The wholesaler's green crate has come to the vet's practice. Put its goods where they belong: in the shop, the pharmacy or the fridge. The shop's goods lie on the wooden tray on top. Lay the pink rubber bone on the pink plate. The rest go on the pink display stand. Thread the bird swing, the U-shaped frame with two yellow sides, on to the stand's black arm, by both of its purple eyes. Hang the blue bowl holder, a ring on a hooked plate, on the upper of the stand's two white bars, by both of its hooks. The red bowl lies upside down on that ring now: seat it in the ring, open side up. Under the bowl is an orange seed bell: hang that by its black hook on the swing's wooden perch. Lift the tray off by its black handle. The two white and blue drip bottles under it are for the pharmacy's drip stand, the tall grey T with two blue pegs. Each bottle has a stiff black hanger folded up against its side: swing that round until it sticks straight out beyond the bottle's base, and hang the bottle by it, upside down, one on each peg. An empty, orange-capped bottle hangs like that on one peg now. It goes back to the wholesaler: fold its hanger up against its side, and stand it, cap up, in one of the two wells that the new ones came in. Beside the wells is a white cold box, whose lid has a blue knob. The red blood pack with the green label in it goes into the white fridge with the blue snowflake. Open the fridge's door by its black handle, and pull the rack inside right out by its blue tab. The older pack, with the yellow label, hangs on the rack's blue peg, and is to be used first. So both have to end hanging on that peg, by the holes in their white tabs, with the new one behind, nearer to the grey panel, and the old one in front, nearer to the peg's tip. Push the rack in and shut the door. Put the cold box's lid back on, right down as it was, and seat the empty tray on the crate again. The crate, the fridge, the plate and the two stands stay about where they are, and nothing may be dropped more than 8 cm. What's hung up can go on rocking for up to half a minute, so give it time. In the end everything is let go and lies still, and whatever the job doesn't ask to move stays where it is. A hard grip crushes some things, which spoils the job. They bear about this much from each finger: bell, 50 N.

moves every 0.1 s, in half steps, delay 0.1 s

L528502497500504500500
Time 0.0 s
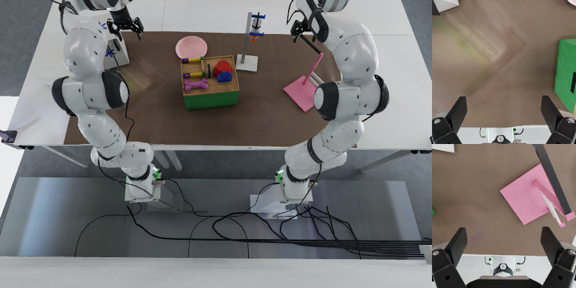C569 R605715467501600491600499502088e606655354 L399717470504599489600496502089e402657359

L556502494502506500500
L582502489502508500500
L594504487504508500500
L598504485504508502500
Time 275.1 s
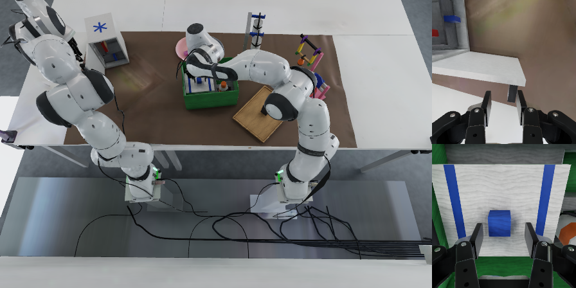C569 R479765449500600500599500512054e567675370 L332733461504600508534506406034e392655353

R490508512 L556484506514442488500
R492506510 L558486506516444487500
R494504508500500500460 L558486504518444489500
R494500508500500500460 L558484504518444489500
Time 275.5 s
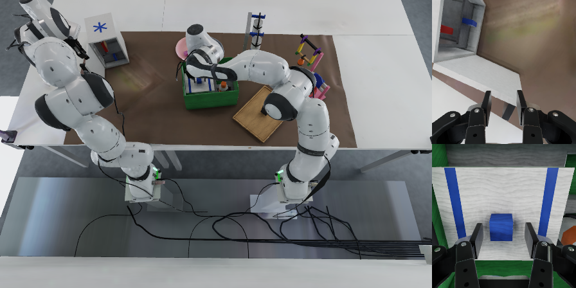C569 R479766450500600501599500512054e566675371 L338733464505599514556509418034e392655350

R496504506500500500460 L558484502518444487500
R498508502500500500462 L558482502518444487500
R500510500500500500473 L556482502518444487500
R500508500500500500473 L556484502518444487500
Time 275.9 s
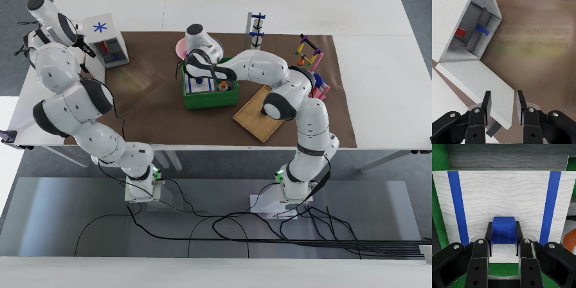C569 R478766451499600501599500512027e566676371 L345733467505597523577511437034e393653343

R500508500500500500473 L554488502518444487500
R500508500 L550490504516444489500
R500508500 L542502507516444489500
R500508500 L532512511516444491500
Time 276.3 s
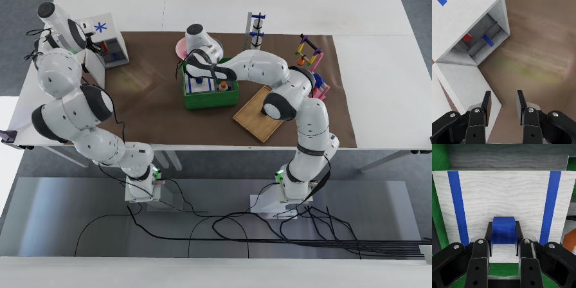C569 R478766451499600501599500512027e566676371 L354734470503594533593509465034e395653339

R500508500 L519532517514444494500
R500508500 L509546524512446494500
R500508500 L499558530512450496500
R500508500 L489568538510454496500
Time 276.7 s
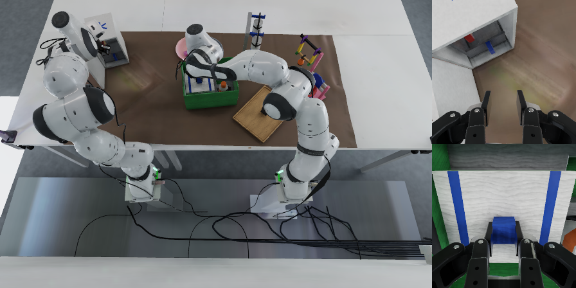C569 R478766451499600501599500512027e566676371 L358741474499591541600505492034e396653340

R500508500 L484576545508456498500
R500508500 L482580551508456496500
R500508500 L482578553508458496500
R500508500 L482578555508460496500
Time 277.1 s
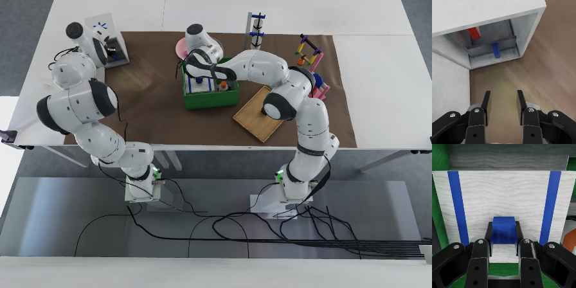C569 R478766451499600501599500512027e566676371 L357751479493589544599502511034e396654346

R500508500 L484572553506468496500
R500508500 L486562549506474498500
R500508500 L486550545504478498500
R500508500 L489526536504484498500
